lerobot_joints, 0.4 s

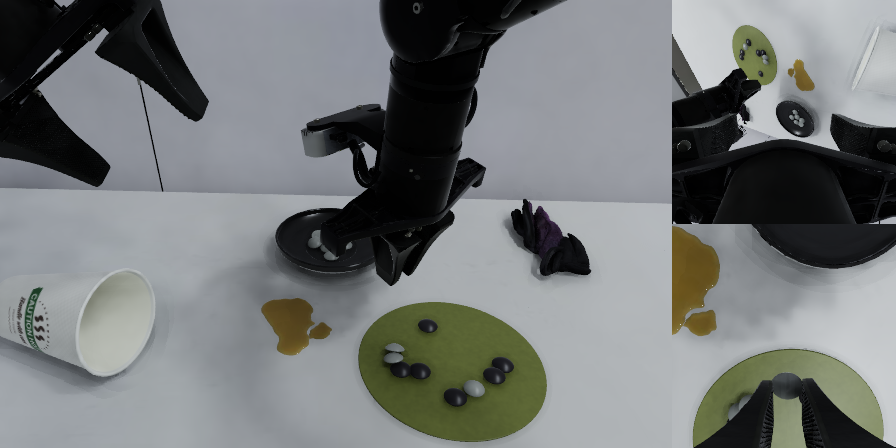R joints 33 121 -90 -6 52 -3, 386 -67 69, 16 7 -98, 62 -78 5, 14. L joints -11 96 -67 -43 53 22, 351 124 203, 20 -59 -78, 21 81 -55, 100. Camera 10 -10 337, 86 -1 -52, 0 -100 1
{"right_j1.pos": 32.7, "right_j2.pos": 121.2, "right_j3.pos": -89.6, "right_j4.pos": -6.0, "right_j5.pos": 51.7, "right_j6.pos": -2.9, "right_grip.pos": 14, "left_j1.pos": -11.1, "left_j2.pos": 95.6, "left_j3.pos": -67.5, "left_j4.pos": -43.4, "left_j5.pos": 53.3, "left_j6.pos": 21.6, "left_grip.pos": 100}

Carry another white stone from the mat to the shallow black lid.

{"right_j1.pos": 32.7, "right_j2.pos": 137.1, "right_j3.pos": -117.9, "right_j4.pos": -6.5, "right_j5.pos": 54.7, "right_j6.pos": -17.6, "right_grip.pos": 0, "left_j1.pos": -11.1, "left_j2.pos": 95.6, "left_j3.pos": -67.5, "left_j4.pos": -43.4, "left_j5.pos": 53.3, "left_j6.pos": 21.6, "left_grip.pos": 100}
